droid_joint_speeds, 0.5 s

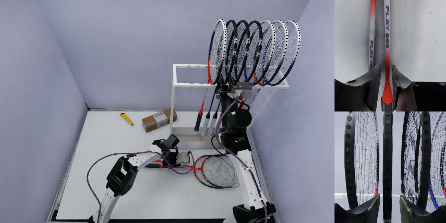R joints 16 92 115 8 12 -8, 447 -224 632, 85 1 53, 1 -100 0, 29. L joints -42 131 103 -46 22 50, 341 -41 24, -3 -47 -88, -100 5 1, 17. Camera -124 -2 1129, 62 0 -78, 2 -100 2

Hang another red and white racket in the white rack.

[0.00, 0.00, 0.00, 0.00, 0.00, 0.00, 0.69, 0.00, 0.02, 0.03, -0.01, 0.00, 0.00, 1.00]
